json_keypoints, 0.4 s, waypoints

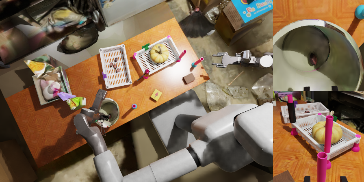R 323 -233 165, 55 79 -26, 82 -57 0, 43. L 329 496 159, -8 -19 -98, -70 -69 19, 32. Camera 280 312 1258, 8 -4 -100, -46 -89 0
{"right": {"points": [257.0, -328.2, 196.3, 296.6, -214.8, 165.1, 348.9, -250.9, 165.0]}, "left": {"points": [338.5, 518.3, 276.0, 310.7, 478.0, 163.5, 346.7, 513.6, 153.6]}}

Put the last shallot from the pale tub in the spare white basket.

{"right": {"points": [256.7, -328.1, 196.4, 296.3, -214.8, 164.9, 348.7, -251.0, 164.8]}, "left": {"points": [324.7, 514.7, 141.8, 296.5, 474.2, 29.4, 332.5, 509.8, 19.4]}}
